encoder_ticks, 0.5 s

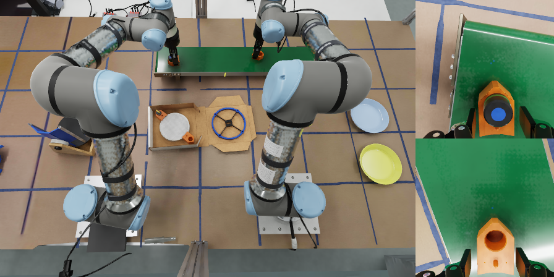R joints 87 -58 83 -117 -91 105, 697 -282 102, 0 0 -100, -96 28 0, 52. L joints -101 -125 -81 -63 90 248, 662 110 102, 0 0 -100, 98 19 0, 53. Camera -30 -29 987, 31 -1 -95, -1 -100 1
3040,1392,2988,719,1014,3240,52,900,630,1122,1329,3074,4872,53

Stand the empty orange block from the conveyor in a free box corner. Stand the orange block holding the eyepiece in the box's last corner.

3040,1392,2991,716,1014,3241,52,899,628,1122,1330,3074,4871,52
